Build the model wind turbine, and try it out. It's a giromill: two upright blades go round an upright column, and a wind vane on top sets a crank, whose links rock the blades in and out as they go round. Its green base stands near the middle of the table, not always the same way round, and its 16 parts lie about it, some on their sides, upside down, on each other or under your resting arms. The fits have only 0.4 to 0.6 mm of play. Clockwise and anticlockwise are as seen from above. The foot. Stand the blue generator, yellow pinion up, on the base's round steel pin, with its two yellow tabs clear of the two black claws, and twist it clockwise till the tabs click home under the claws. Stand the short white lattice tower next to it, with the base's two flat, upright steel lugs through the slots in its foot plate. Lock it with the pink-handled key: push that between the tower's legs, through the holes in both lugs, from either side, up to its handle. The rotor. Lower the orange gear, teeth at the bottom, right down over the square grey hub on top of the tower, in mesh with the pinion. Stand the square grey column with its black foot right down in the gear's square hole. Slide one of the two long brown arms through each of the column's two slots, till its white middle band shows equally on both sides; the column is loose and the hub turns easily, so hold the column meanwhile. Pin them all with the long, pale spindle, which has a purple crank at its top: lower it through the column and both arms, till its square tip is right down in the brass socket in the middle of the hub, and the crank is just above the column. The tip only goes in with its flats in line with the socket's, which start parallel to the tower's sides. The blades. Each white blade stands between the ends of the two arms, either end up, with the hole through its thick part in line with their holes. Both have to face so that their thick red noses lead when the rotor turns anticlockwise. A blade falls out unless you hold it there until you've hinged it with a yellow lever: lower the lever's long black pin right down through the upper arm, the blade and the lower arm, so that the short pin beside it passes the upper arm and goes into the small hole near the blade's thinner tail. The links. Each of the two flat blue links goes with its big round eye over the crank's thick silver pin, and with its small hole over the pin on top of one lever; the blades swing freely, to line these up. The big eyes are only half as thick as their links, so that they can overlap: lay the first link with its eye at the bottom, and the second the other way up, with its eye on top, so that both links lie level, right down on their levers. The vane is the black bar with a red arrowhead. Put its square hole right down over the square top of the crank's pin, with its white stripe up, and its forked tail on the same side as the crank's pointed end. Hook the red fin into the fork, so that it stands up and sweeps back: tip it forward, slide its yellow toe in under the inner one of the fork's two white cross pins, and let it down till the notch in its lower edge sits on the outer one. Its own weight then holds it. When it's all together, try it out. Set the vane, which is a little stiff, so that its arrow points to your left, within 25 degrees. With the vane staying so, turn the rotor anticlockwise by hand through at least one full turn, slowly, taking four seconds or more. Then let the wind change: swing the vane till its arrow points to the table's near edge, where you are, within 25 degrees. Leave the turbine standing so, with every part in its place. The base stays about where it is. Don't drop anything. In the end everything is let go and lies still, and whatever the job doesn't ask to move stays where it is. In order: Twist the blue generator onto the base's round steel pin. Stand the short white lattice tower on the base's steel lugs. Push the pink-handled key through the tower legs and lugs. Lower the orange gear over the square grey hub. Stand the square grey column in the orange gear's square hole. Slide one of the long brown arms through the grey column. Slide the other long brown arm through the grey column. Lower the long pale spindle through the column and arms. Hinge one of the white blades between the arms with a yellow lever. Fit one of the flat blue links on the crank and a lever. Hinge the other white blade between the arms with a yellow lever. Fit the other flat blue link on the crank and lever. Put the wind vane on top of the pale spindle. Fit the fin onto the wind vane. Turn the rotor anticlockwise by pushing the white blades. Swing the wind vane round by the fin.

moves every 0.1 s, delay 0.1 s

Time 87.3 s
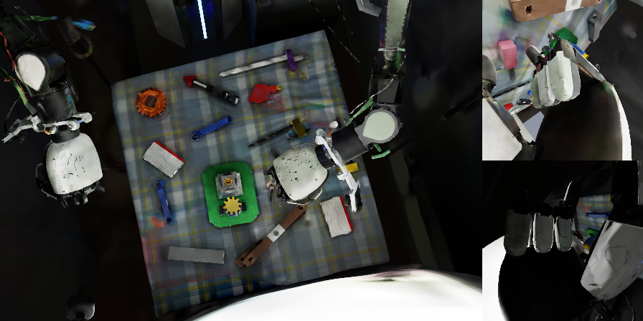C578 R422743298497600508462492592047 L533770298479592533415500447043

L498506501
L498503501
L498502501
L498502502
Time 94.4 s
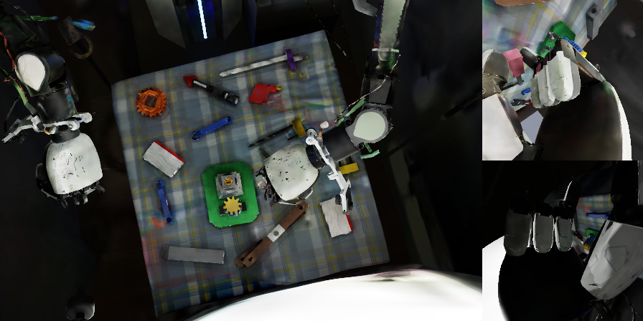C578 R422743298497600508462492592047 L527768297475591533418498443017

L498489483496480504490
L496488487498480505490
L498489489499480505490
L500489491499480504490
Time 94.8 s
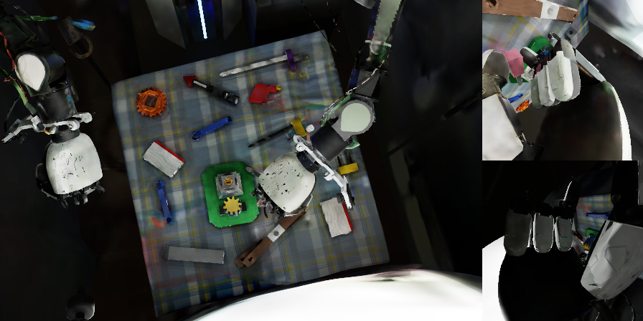C578 R422743298497600508462492592047 L524766290463591520438492422017

L502489493499479504490
L504490497500479504490
L505491500501479505490
L507492503502479504490
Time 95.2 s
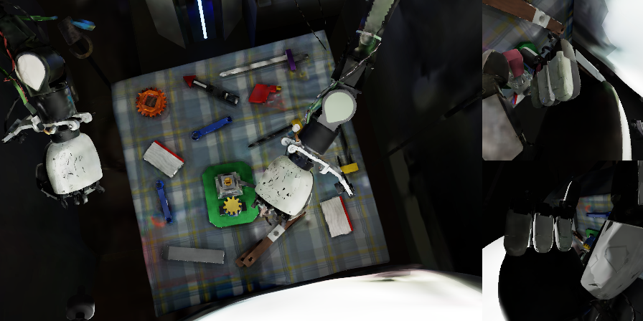C578 R422743298497600508462492592047 L522764289456589509461490409017

L507492505503479505490
L508492507502480504490
L510492508501481502490
L511494513502480502490
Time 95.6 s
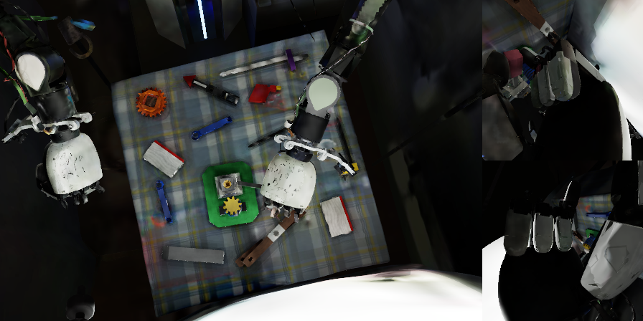C578 R422743298497600508462492592047 L523763293451587501487494401017

L512494515503479502490
L513499517504481501490
L511503517504484502490
L510502511502490501490
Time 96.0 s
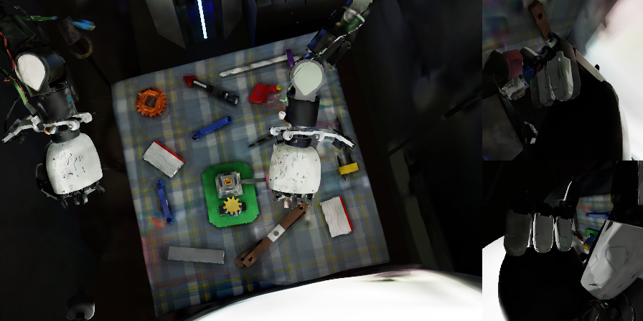C578 R422743298497600508462492592047 L525763298450586493509497400017

L509505504501496500490
L508508500
L507509499
L508507498
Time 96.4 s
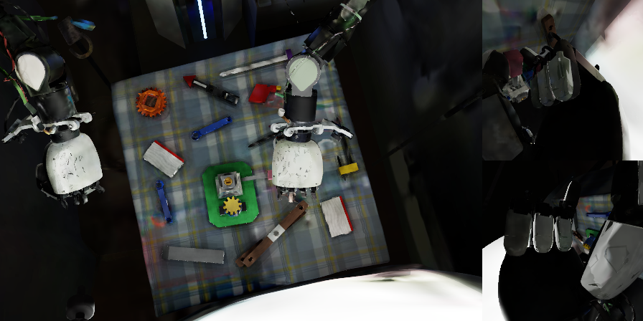C578 R422743298497600508462492592047 L526767301450586492515499401017

L506506498
L505506498
L506506499
L506506499
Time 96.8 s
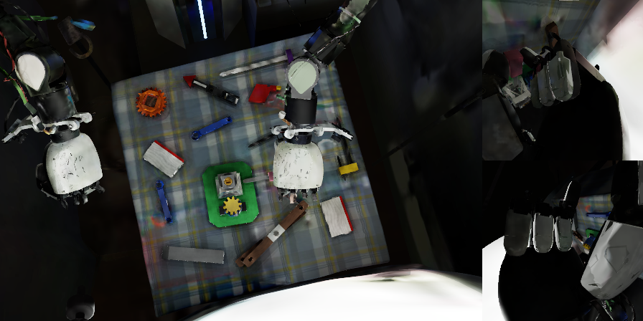C578 R422743298497600508462492592047 L526769300450586492515499401017

L506503498
L505499498
L505497498
L505498498
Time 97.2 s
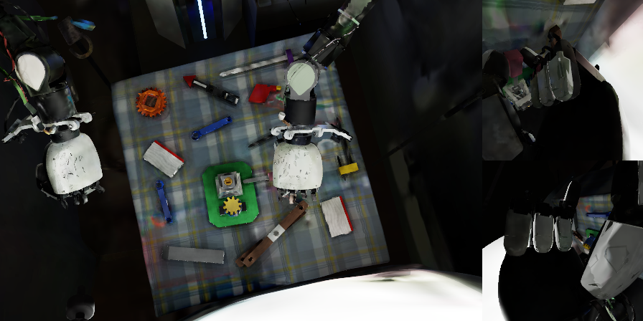C578 R422743298497600508462492592047 L526771301450586492515499401016

L506498498
L506497498
L505498499
L503499500
L502499500
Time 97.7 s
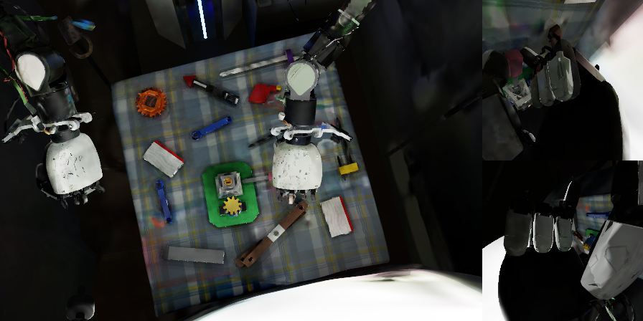C578 R422743298497600508462492592047 L526771301450586492515500401016

L502499500
hold
hold
hold
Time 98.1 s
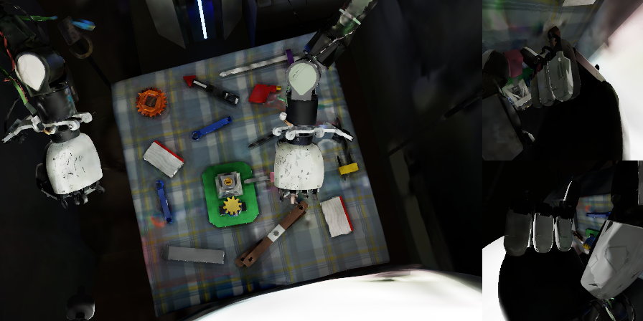C578 R422743298497600508462492592047 L527771300450586492515499401016

hold
L497501499
L494502498
L494502498
L493502498500501501490
L491503498
L494502498
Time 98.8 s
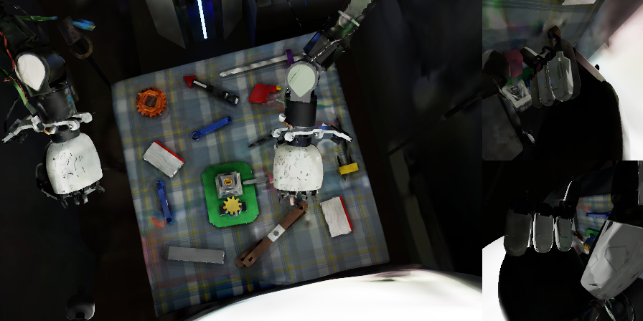C578 R422743298497600508462492592047 L526771300449586492515499401016

L495501499
L497501499
hold
hold
